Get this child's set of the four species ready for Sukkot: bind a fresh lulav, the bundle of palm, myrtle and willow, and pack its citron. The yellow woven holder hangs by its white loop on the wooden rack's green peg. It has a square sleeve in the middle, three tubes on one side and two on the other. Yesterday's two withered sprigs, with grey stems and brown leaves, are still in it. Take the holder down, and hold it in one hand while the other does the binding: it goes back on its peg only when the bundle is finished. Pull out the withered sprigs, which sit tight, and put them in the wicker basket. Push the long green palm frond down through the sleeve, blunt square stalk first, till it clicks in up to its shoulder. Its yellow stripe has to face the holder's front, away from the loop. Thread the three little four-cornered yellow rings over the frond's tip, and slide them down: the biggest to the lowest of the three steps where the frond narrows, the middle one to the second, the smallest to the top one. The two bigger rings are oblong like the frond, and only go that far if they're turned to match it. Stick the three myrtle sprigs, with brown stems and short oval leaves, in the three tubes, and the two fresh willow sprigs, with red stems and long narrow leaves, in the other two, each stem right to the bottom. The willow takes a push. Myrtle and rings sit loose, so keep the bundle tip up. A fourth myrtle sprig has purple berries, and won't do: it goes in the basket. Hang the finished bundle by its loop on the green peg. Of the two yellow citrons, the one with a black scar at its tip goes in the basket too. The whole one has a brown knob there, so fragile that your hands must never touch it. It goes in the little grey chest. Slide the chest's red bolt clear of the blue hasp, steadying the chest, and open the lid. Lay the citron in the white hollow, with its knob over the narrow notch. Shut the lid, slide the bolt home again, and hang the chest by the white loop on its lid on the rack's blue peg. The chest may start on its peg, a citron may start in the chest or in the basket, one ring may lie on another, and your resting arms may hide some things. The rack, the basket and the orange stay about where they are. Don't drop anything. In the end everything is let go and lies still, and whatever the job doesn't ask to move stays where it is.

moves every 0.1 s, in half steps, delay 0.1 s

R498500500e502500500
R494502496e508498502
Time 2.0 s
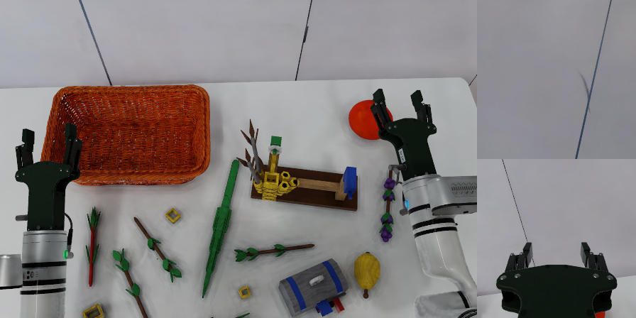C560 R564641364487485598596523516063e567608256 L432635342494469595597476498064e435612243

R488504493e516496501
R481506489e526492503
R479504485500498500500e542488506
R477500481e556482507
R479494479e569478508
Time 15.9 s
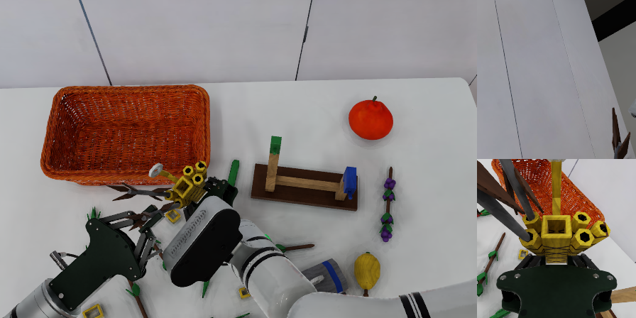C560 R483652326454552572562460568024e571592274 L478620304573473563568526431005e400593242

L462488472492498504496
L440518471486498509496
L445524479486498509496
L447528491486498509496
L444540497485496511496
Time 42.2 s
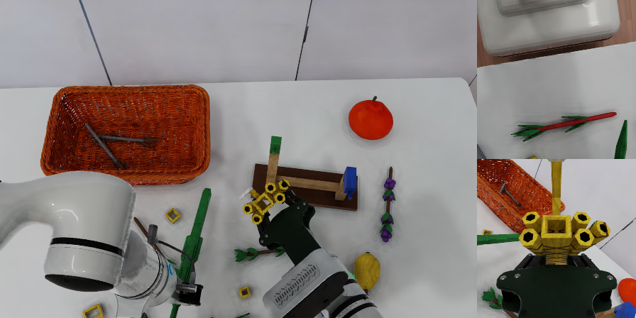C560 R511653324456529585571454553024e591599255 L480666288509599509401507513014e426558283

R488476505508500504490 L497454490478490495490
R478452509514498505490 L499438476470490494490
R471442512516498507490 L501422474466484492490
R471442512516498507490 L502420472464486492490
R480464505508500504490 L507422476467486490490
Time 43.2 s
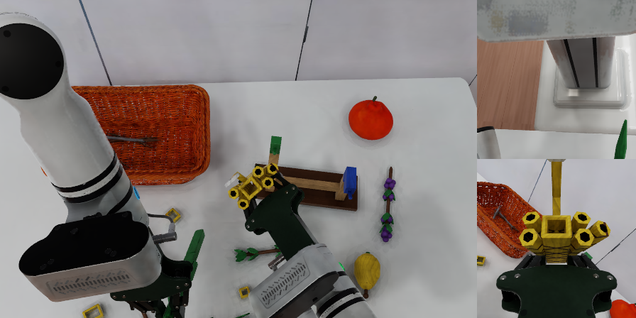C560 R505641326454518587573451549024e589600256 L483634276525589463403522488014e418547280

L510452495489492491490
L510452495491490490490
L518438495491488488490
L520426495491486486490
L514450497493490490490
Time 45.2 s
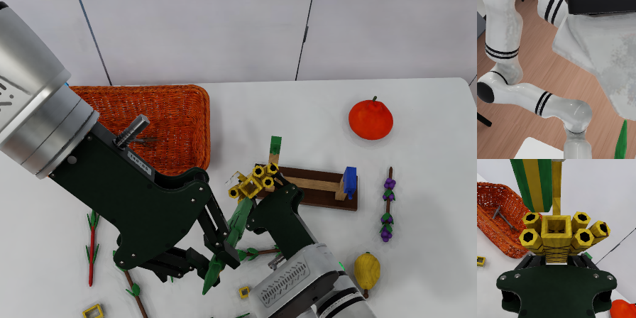C560 R505641327454518587573452548024e589600256 L499585277568564464428549450014e405537270

L503506514
L503506514
L501504514
L501504514
L503504510
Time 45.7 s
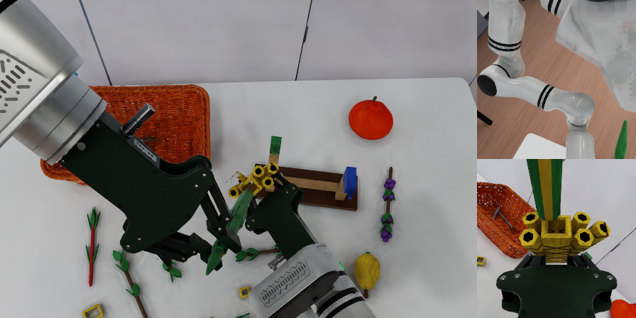C560 R505641327454518587573452548024e589600256 L500587280568564464428549450014e407539272

L502500506
L502498504
hold
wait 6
L502506504
L505512510
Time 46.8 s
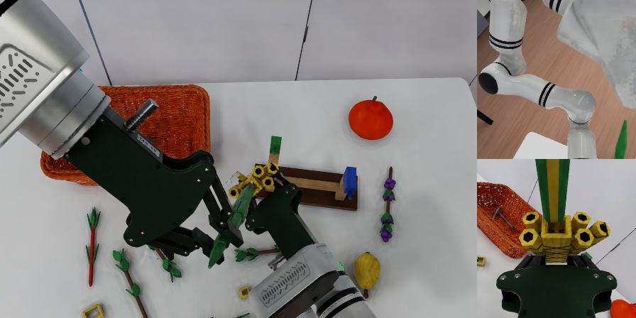C560 R505641327454518587573452548024e589600256 L500587281568564464428549450014e407539272

L505518512
L505518512
L505524518
L505528522
L505536526
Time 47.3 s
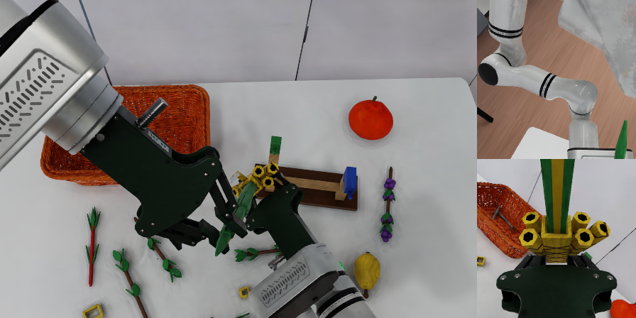C560 R505641327454518587573452548024e589600256 L501592285568564465428549450014e410543275

L506540528
L508544530
L508544530
L507540526
L507534522
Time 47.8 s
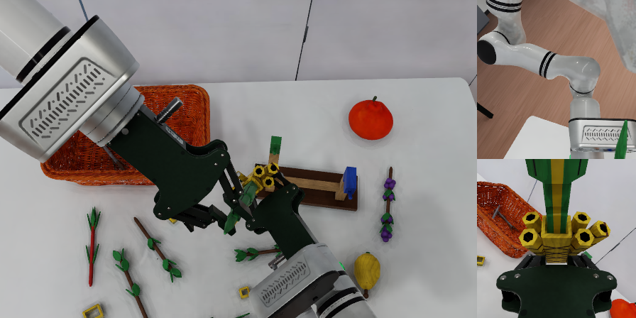C560 R505641327454518587573452548024e589600256 L502602293568564465428549450014e415549279

L505528516
L504516508
L502514506
L502514508
L502516508
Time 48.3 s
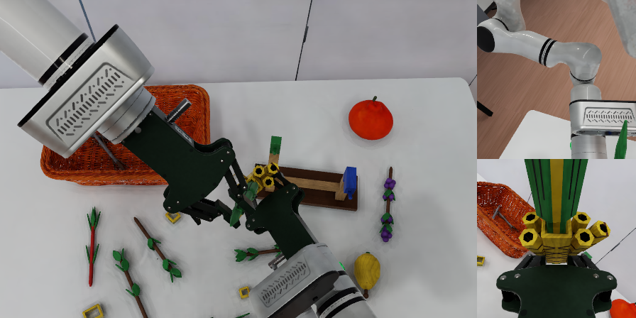C560 R505641327454518587573452548024e589600256 L503607296568564465428549450014e419552281

L502510506
L502510506
L502512506
L502512506
L500510504
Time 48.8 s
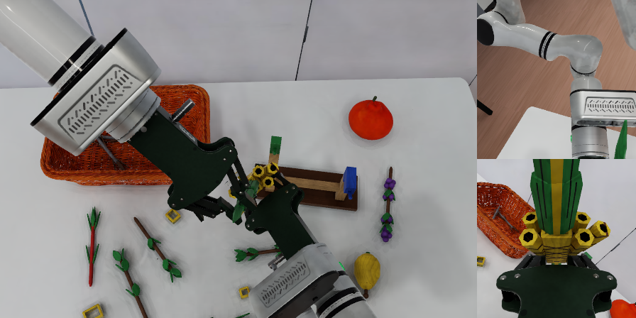C560 R505641327454518587573452548024e589600256 L504609299568564465428549450014e422554282

L500508504
R498496498 L500506502
R498496498 L500506502
R498496498 L498506502
R498496500 L498506504
R498498500 L498506504
L498506504
L498506504
L500508506
L500508506
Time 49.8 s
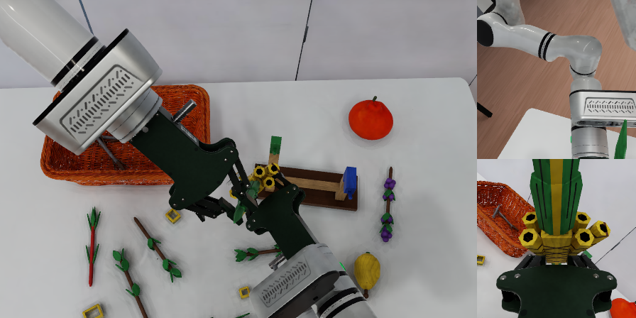C560 R506642327454518587573452548024e589600256 L504610299568563464428549451014e423554282

L500510508
L498512508
R496498498 L498510508
R496498498 L498510508
R496496498 L498510508
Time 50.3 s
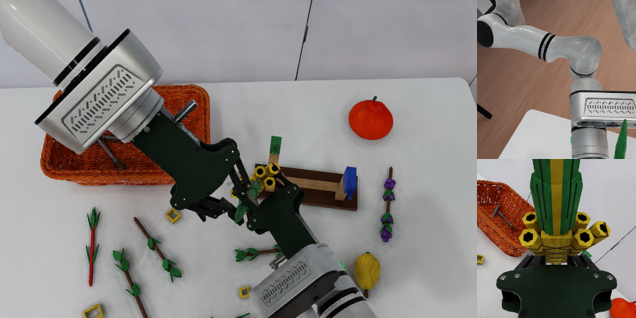C560 R506642327455518587573451548024e589600256 L504610299568563463428549451014e424555282

R496498498 L498510508
R496498498 L498510508
R496498498 L498510508
R496498498 L498510508
R496498498 L498510508
R496498498 L498510508502496502514
R496498498 L498510508502496502507
L496506508502498502505
R510510503
R508508504
R506506502
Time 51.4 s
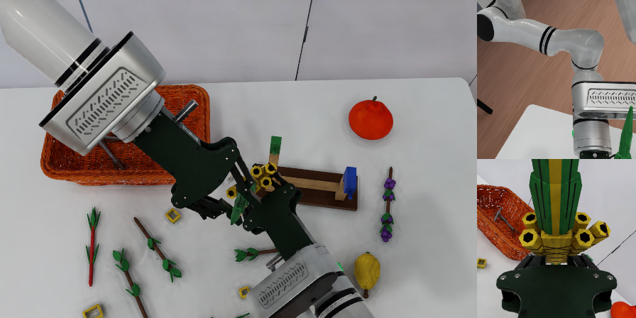C560 R504640326453517587573452549024e589600256 L504611300568564465428549450021e423555282

R504504502 L482484509
L467468518498502498500
L451462529502504498500
L447468527506506498500
L467482516
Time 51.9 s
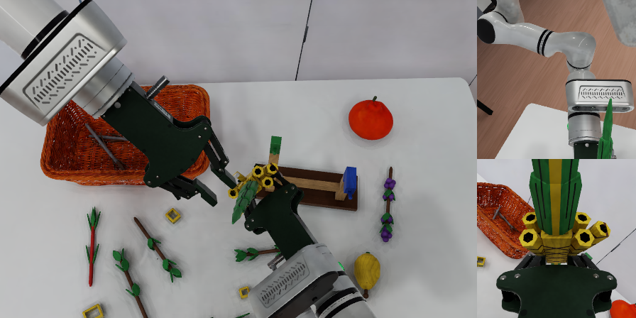C560 R505641326454518587573452548024e589600256 L496606304568564464428550452021e425552283

L470516498516508501514
L461542488530514500514
R490518499492500500490 L448552493534512500510
R482536495484502499490 L452554493534512500500
R468550492476502497490 L457552490534514502500
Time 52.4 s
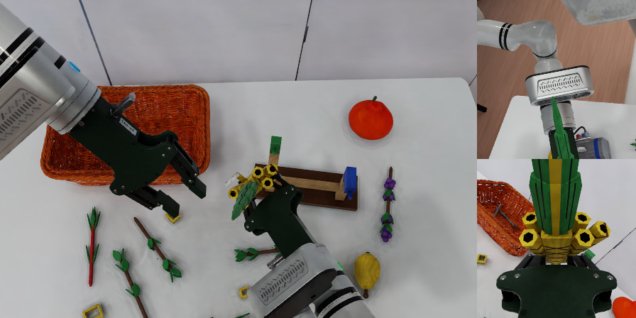C560 R505644327455521587573453550024e588600256 L487613303564571471424558472034e414552278

R459558488472502498490 L458550492534512502500
R467538490480500499490 L472530498522508501500
R467538490480500499490 L472530496520508501500
R466552492474502497490 L473536491528512498500
R468540492480502499490 L474530493520508501500
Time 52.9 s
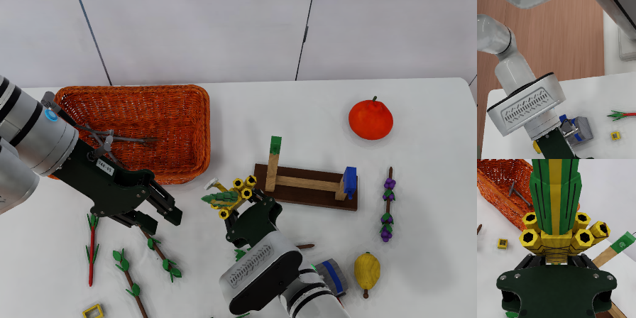C560 R499655325458538582573461556024e583602258 L480623301561577481421562494034e403554270

R466540492480502499490 L472530496522506501500
R463554490474502497490 L472538494530512500500
R467538490480500499490 L472532492520508501500
R472526492486500499490 L474530495522508501500
R476530493484500497490 L470538492532512500500
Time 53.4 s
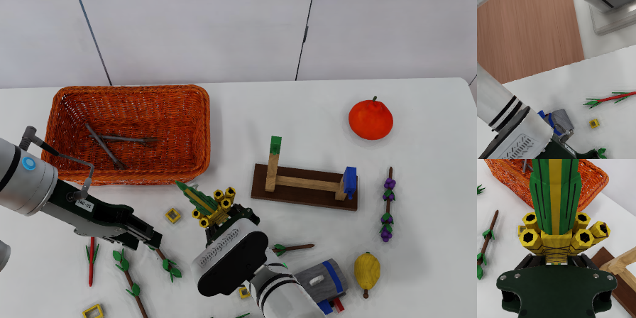C560 R492667323460555573574472561024e574602262 L473632298560580492421560514034e394556261

R480520495490500499490e479492517 L459550486534514500500
R488504497 L461548488534514500500
R496500498 L461548488532514500500
L461548488534514500500
L463550486534512500500
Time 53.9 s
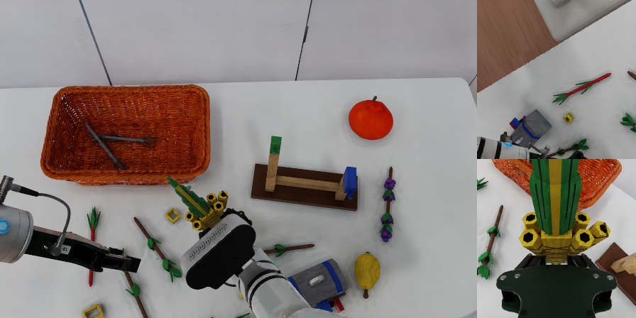C560 R489672322462560570574475562024e570602265 L463644295560580510427549547034e386562245

R496498498 L465550484532512500500
L465550484532512500500
L465550484532512498500
L463552484532512498500
L465552484532510498500
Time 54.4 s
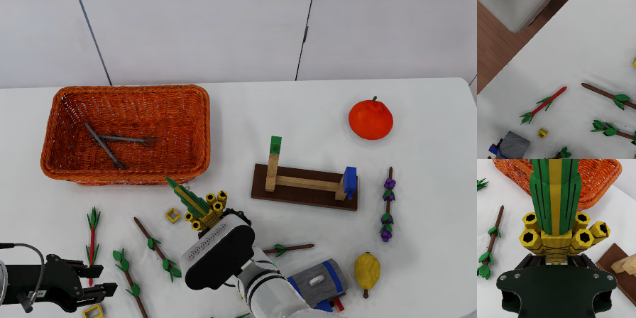C560 R489671322462560570574475562024e570602265 L455655292561575524434531569034e384571228

L467554482530510496500
L467554480530512496500
L473550483526510497500
L481542485520506495500
L485532491518506495500
